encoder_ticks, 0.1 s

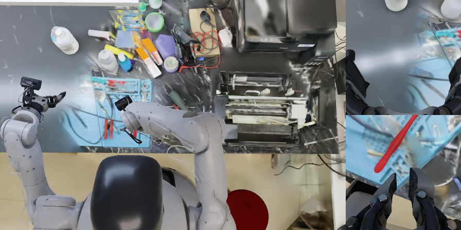R joints 29 -99 -48 -90 63 27 34, 332 37 59, 0 4 -100, 58 -81 -3, 18. L joints 89 -67 -116 -116 51 -19 -67, 447 404 173, 77 -13 -62, -16 -99 1, 121. Camera 193 -103 1484, 13 0 -99, 4 -100 0
2374,923,1501,1027,2768,2359,2440,18,3056,1283,724,729,2624,1826,1288,121

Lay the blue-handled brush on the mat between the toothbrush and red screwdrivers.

2407,961,1462,979,2694,2278,2453,18,3056,1283,724,729,2624,1826,1288,121
